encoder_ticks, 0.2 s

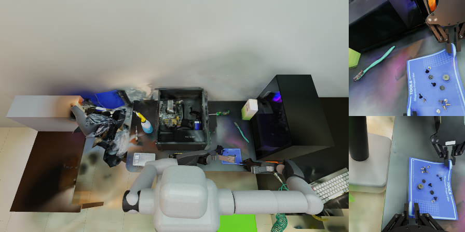R joints 12 89 -70 -71 19 -60 28, 222 -416 33, 20 70 -68, 96 2 29, 9. L joints -33 -5 85 -76 2 41 -8, 324 -294 34, 39 -63 -67, -87 -1 -49, 9. Camera 33 35 1282, 41 2 -91, 1 -100 -2
2180,3057,1251,1235,2261,1360,2362,9,1670,1987,3013,1185,2073,2516,1957,9

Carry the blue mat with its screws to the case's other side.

2180,3043,1251,1250,2257,1356,2363,0,1665,1985,3022,1195,2059,2506,1971,0
